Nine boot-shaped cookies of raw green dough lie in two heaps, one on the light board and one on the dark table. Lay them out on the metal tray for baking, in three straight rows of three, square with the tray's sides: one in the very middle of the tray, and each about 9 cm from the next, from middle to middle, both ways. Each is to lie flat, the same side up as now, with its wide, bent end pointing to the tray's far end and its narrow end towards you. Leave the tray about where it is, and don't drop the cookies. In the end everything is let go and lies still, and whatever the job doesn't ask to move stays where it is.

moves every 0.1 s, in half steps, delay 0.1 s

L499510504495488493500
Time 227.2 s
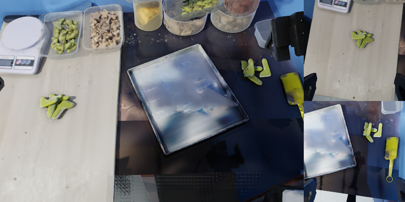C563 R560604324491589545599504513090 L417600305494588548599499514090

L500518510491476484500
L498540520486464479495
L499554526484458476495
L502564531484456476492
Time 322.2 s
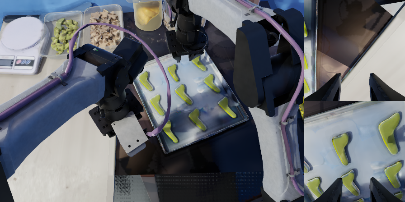C563 R515660359498600503599501516031 L473652304497600500418498443032

R479536492491474496500
R481534492491476496500
R481534492491470496500
R481534494491464496500
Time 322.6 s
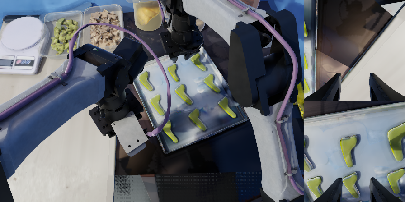C563 R512661360498600504596501526031 L473652304497600500418498443032

R483536492491466496500
R490536490489474496500
R495534487489484496500
R499532487489490496500
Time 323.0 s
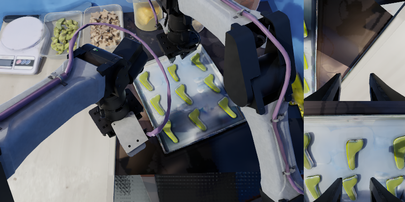C563 R511662360498600503593500538031 L473652304497600500418498443032

R498532489491492496500
R496532489491494496500
R498528489493496496500
R498518491495498497500
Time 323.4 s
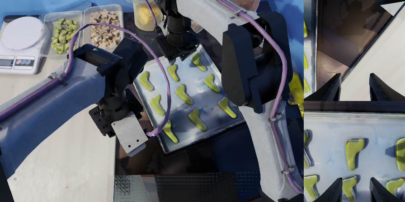C563 R511665359500600500592500540031 L473652304497600500418498443032

R499504496
hold
hold
hold
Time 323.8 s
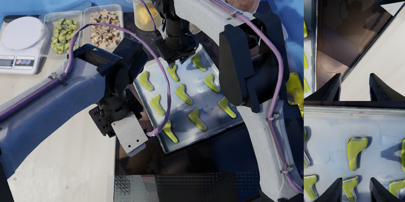C563 R511665359500600499591500541031 L473652304497600500418498443032

hold
R498522502
R498540500
R496546497
R497552495
R494546499
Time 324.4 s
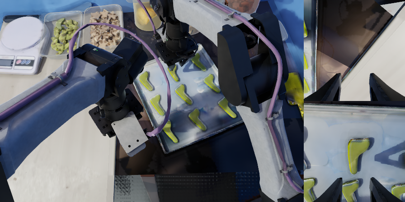C563 R510670358501600498591500541031 L473652304497600500418498443032

R496540499
R498534500
R498530498
R500530500
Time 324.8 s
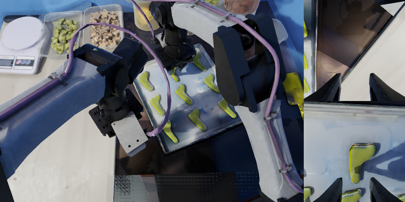C563 R510674358500600498591500542031 L473652304497600500418498443032

R500532498
R501532496
R501530496
R501524496
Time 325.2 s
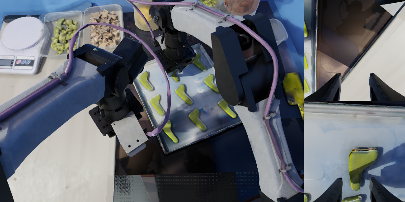C563 R510677358500600498591500542031 L473652304497600500418498443032

R501518496
R503514495
R503512495
R503512495
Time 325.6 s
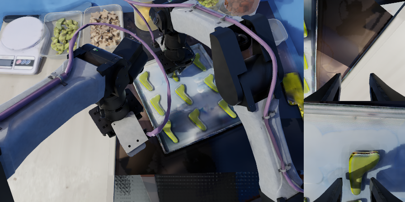C563 R510678358500600499591500542031 L473652304497600500418498443032

R503512495
R503510495
R500506498
hold
